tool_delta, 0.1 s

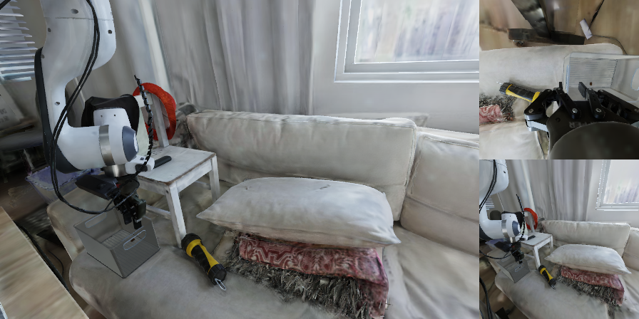R -367 478 576, -5 99 -13, -84 3 54, 45. Camera 655, -4 45 89, 100 8 0

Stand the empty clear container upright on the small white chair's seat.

R499500540504501503499
